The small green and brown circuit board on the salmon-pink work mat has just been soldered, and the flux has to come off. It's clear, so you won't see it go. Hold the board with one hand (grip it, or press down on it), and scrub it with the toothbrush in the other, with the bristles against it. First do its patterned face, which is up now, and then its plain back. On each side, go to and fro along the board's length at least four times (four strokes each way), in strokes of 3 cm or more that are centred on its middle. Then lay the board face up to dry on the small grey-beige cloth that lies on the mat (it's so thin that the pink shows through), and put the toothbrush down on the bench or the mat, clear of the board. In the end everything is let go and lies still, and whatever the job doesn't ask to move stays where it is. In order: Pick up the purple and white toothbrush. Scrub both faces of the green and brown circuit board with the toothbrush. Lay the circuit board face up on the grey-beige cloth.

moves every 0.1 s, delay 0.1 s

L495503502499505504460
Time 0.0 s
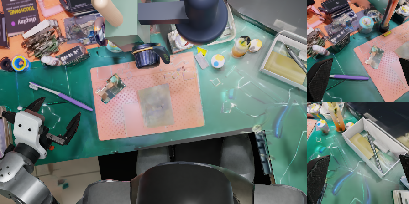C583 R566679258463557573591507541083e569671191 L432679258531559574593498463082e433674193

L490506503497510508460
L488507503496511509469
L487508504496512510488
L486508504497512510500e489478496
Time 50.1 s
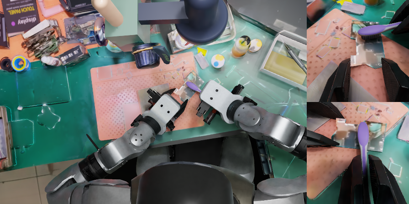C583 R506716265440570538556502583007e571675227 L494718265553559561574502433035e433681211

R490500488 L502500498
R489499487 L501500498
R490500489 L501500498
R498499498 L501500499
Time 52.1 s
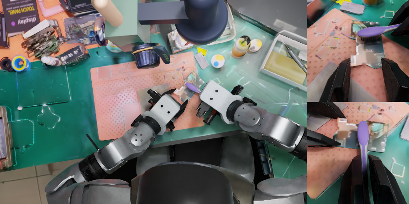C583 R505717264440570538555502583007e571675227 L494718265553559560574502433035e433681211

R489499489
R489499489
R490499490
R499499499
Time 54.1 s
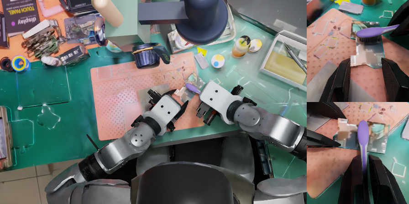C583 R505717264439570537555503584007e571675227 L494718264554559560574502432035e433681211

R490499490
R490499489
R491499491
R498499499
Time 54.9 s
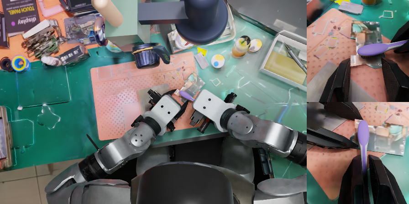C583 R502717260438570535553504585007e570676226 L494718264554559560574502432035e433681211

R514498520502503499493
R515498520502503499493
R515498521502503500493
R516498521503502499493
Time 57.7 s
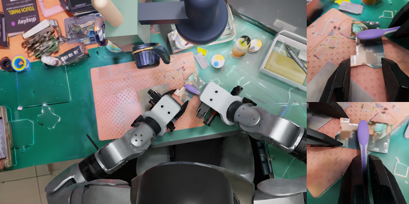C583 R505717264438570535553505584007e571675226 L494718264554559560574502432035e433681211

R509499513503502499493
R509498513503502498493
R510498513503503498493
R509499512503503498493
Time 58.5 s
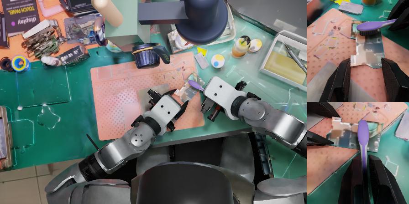C583 R507717267438570534553506585007e572674227 L494718264554559560574502432035e433681211

R509499512503503498493
R508498511503503498493
R508498511503503498493
R507499510503503498493
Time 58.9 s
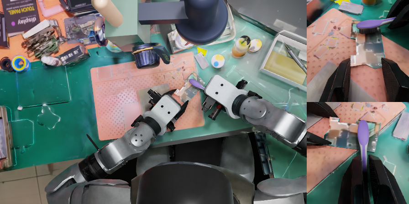C583 R508717267438570535553505584007e572673227 L494718264554559560574502432035e433681211

R507499510503502499493
R505498508503502499493
R504499506
R500499502
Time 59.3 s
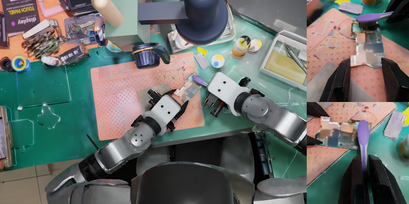C583 R510717270440570538555503583007e572673227 L494718264554559560574502432035e433681211

hold
R498499499
R498499499
R498499499
R498499499
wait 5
R500501500
hold
R497502496
R493502491
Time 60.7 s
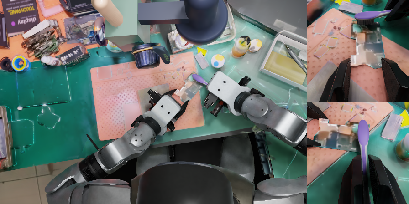C583 R510717270439570539555502583007e572673227 L494718264554559560574502432035e433681211

R489502487
R489502485
R492502487
R491502487
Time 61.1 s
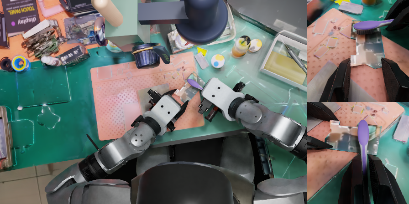C583 R506717267439569539556502583007e571675226 L494718264554559560574502432035e433681211

R490502486
R488502484
R489502484
R490501487
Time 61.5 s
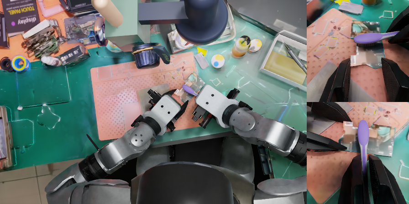C583 R502717262440569540556502583007e569677225 L494718264554559560574502432035e433681211

R498502494
R505502501
R508502505
R508501508
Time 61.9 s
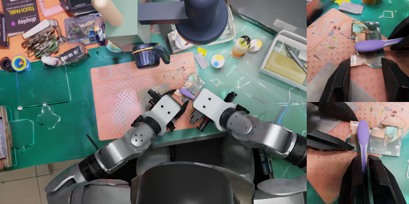C583 R502717262439570539555502583007e569678225 L494718264554559560574502432035e433681211

R508501509
R508501508
R507501507
R507501506
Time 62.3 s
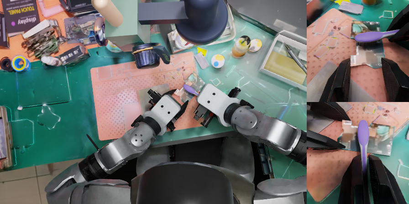C583 R504717264439569538555503584007e570676226 L494718264554559560574502432035e433681211

R507501506
R507501507
R507501507
R506501506
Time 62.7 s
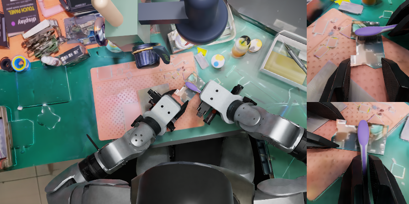C583 R506717266439569538555503584007e571675226 L494718264554559560574502432035e433681211

R506501506
R506501506
R507501506
R507501506
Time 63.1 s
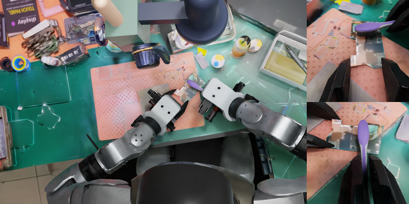C583 R507717267438569538555503584007e571675226 L494718264554559560574502432035e433681211

R507501506
R507501507
R507501507
R507501507
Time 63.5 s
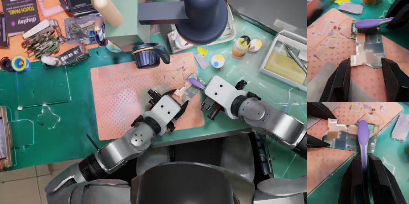C583 R508717268438569537555504584007e572674227 L494718264554559560574502432035e433681211

R507501506
R506500505
R505500504
R504501503
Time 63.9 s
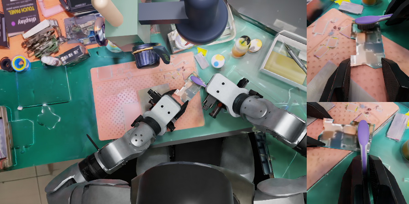C583 R509717269439569538555503584007e572673227 L494718264554559560574502432035e433681211

R503501502
R503501502
R503500502
R503501502
R502501501
hold
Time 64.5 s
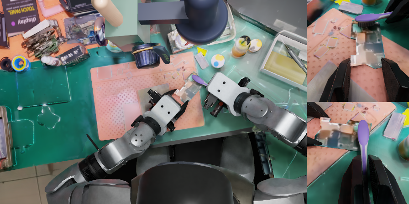C583 R509717270439570538555503583007e572673227 L494718264554559560574502432035e433681211

hold
R496501496
R492501491
R489501487
R485501482
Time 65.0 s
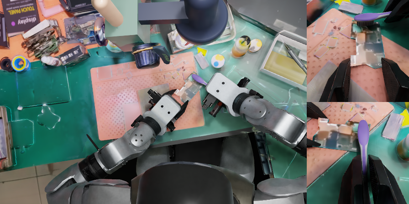C583 R509717270442570541557499582007e571674227 L494718264554559560574502432035e433681211

R486501482497498501493
R486501482497498501493
R486501481497498502493
R483501479497498502493
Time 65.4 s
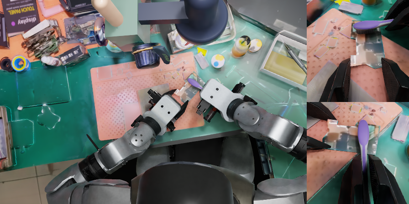C583 R506717266442570542557498582007e570676226 L494718264554559560574502432035e433681211

R483501478497497502493
R485502480497497502493
R494501490497497502493
R501501498497498502493
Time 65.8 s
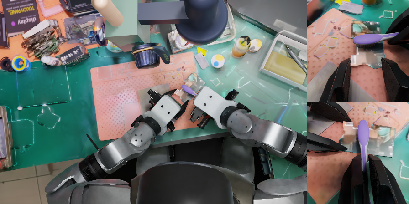C583 R503717263442570542557499582007e569678225 L494718264554559560574502432035e433681211

R506501503497498501493
R509501508
R508501508
R509501508
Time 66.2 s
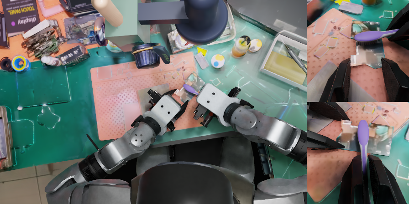C583 R504717264439570538555502584007e570676226 L494718264554559560574502432035e433681211

R510501510
R512501512
R512501513
R511501511
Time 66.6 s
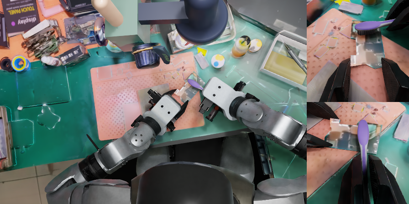C583 R508717268439570537555503584007e571674227 L494718264554559560574502432035e433681211

R503501502
R496501494
R491501489
R487501484
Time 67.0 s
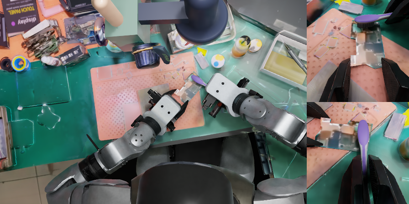C583 R509717269441570540556501583007e572674227 L494718264554559560574502432035e433681211

R487501484
R486501482498498502493
R485502481498498502493
R483502479498498502493
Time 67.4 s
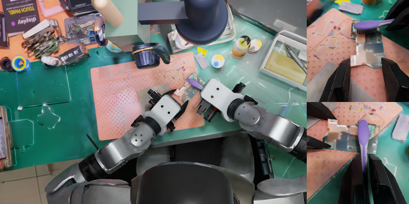C583 R506717266442570542558499582007e570676226 L494718264554559560574502432035e433681211

R483502478497497501493
R486502480497497501493
R493501489497497501493
R500501497497497502493
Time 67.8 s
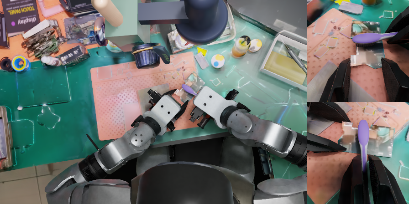C583 R503717263442570542557498582007e569678225 L494718264554559560574502432035e433681211

R505501502497498502493
R509501506
R508501507
R509501508
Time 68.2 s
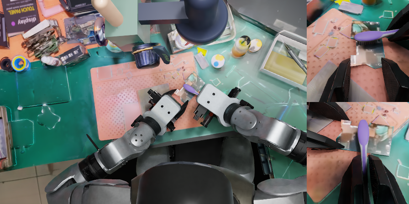C583 R505717264439569539555502583007e570676226 L494718264554559560574502432035e433681211

R510501510
R512501513
R512501513
R510501511
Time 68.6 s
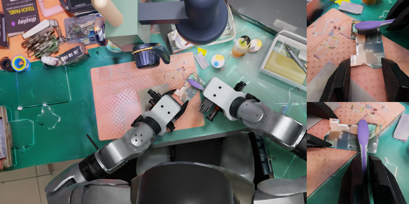C583 R508717268439569538555503584007e571674226 L494718264554559560574502432035e433681211

R503501502
R496501494
R491501489
R487501484
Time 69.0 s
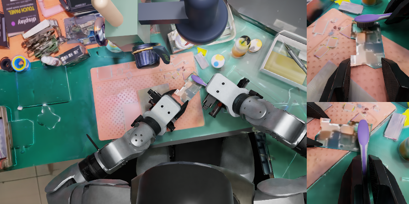C583 R509717269441570541557500582007e571674227 L494718264554559560574502432035e433681211

R487501483498498501493
R486501481497497501493
R485502481497498501493
R483502479497498501493
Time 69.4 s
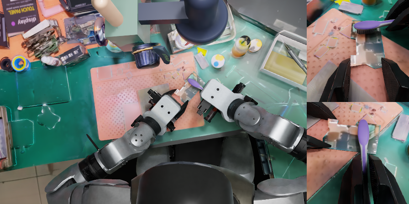C583 R507717267442570542557499582007e570676226 L494718264554559560574502432035e433681211

R483502478497498502493
R485502480497497502493
R493501488497497502493
R500501496497497501493
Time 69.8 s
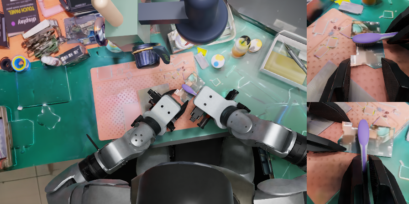C583 R503717263442569542558499582007e569678225 L494718264554559560574502432035e433681211

R506501502497497501493
R509501507
R508501508
R509501509
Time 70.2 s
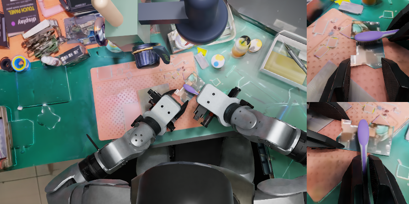C583 R505717264439570538555501584007e570676226 L494718264554559560574502432035e433681211

R510501510
R512501512
R512501513
R511501511
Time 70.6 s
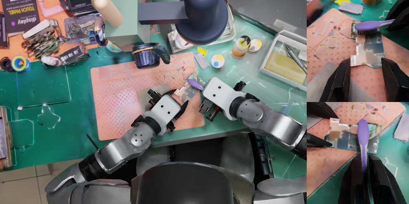C583 R507717268439570537554503584007e571674227 L494718264554559560574502432035e433681211

R503501503
R496501494
R491501489e494510494
R487501484e493511493
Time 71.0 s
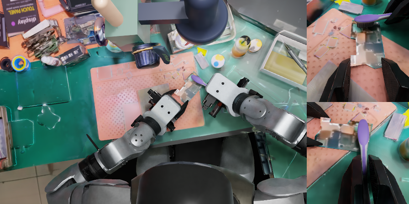C583 R509717269440570540556501583007e572674227 L494718264554559560574502432035e433681211

R488502484
R487501482497498501493
R485502481497498501493
R483502478497498502493
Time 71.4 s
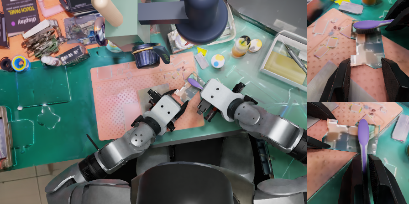C583 R506717267442570542557498582007e570677225 L494718264554559560574502432035e433681211

R483502477497498502493
R485502480497497502493
R492502488497497501493
R499502495497497501493
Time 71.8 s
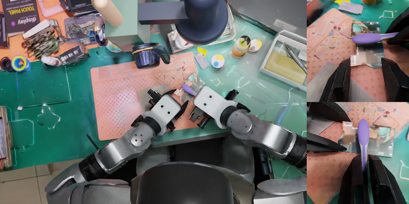C583 R503717263442569542558499582007e568679224 L494718264554559560574502432035e433681211

R503501498497497501493
R505501501497498501493
R505501503
R505501504
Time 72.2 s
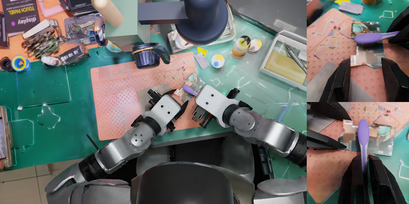C583 R504717264439570538555502584007e569678225 L494718264554559560574502432035e433681211

R505501504
R506501505
R505501504
R505501504
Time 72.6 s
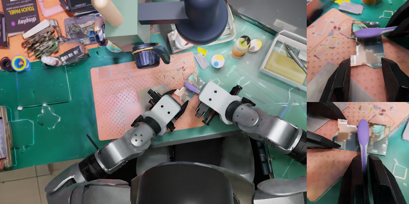C583 R505717265439570538555502584007e570677225 L494718264554559560574502432035e433681211

R504501503
R504501504
R505501504
R505501504
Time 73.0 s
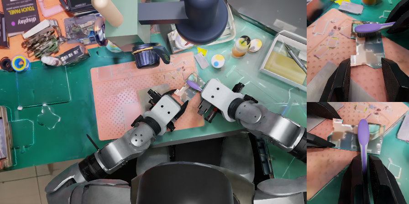C583 R506717266439570538555503584007e570676226 L494718264554559560574502432035e433681211

R505501504
R504501504
R505501504
R505501504
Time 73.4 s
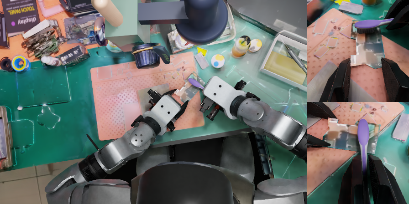C583 R507717268439570537554503584007e571675226 L494718264554559560574502432035e433681211

R506501505
R505501505
R505501504
R503501502
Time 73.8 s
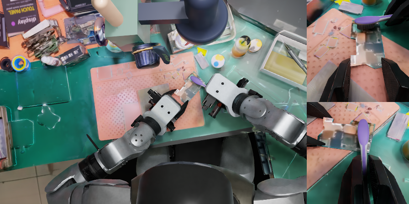C583 R509717269439570537554503584007e571674226 L494718264554559560574502432035e433681211

R503501502
R502501501
R502501501
R502501501
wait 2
R504498500 L500499500500499500514
R505495500 L500498500500499500510
R504493499 L500498501500499500509
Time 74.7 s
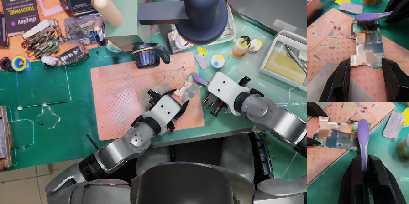C583 R511718270441571539556501583007e572674226 L494718264554559560574502432039e433681211

R499492496499499503493 L502498503
R499493495499498504493 L505498505
R499493496499498504493 L506498505
R498493496500498504493 L506498505
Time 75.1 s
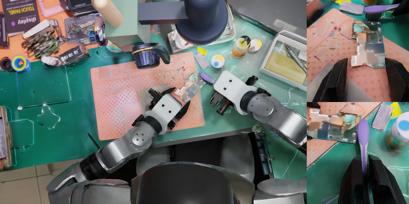C583 R515717271443572540557499582007e573672226 L495718265553560560574502433044e434682211

R497493496500498504493 L506498505
R496494496500498504493 L506498505
R496494497500498504493 L505498504
R496494497499498504493 L505498504
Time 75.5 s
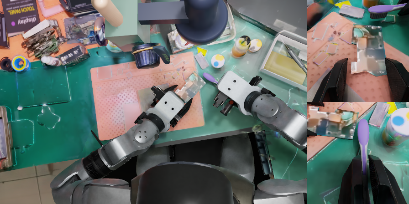C583 R516716271443572540557499582007e575670225 L496718267552560560574502433044e435683213

R497494497499498504493 L505498504
R497494497500499504493 L505498504
R497495497500499504493 L505498504
R497495497500499504493 L505498504
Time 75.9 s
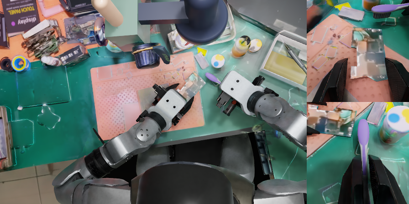C583 R518716270443572540557500582007e576669224 L497718268552560560574502433044e436684214

R497494497500498504493 L506498504
R497494497499498504493 L506498504
R496495498499498504493 L505498503
R494496498499499503493 L503500502
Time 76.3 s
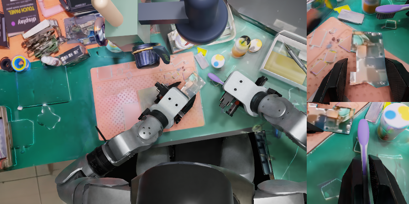C583 R519715270443572540557500582007e576668223 L498718269552560560574502433044e437685215

R493496497500499503493 L502501501
R493496497500499503493 L502501501500501499492
R492496497500498504493 L502501500500501500492
R494497498499498503493 L502501499500501500494
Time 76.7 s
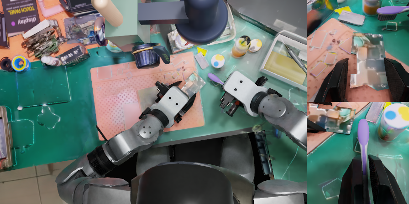C583 R519715270442571539556500583007e576668223 L498718269553559561575502434038e437685215

R496498498 L502501499
L502501499
L502501499
L502501499499501500464
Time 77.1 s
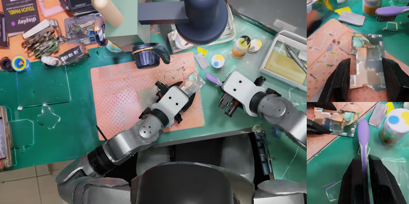C583 R518714270440570538556502583007e576668223 L498718269553559561575502433037e437685215

L502501499499501500464
L501501498499501500466
L501500499499501500466
L501500499500500500466
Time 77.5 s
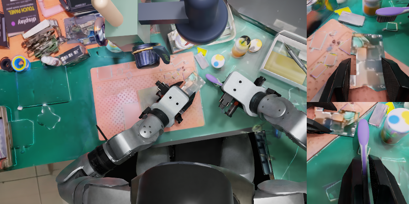C583 R518714270440570538555502583007e576668223 L499718270553559561574502433035e437685215

hold
hold
L501501498
L501501498
L501501498
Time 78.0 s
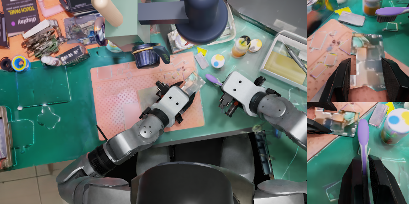C583 R518714270440570538555502583007e576668223 L499718269553559561575502434035e437685215

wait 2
R504498499498500505493 L499495497502503497490
R508495499495499509493 L497489496505505495490
R513493499494500512493 L496483496508506493490
R510493502496500509493 L499482500509503493490
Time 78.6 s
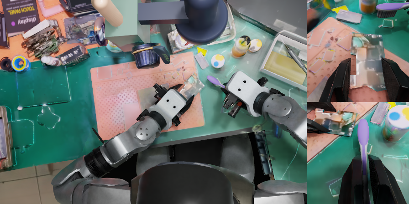C583 R519714269435568534554509584007e577667222 L497718267556558559572501431035e435683213

R510489500494499513493 L500474502512504490490
R512486499492499517493 L499466503516506487490
R513481497490499520493 L495462502519508486490
R509477497490499521493 L496460501520508485490
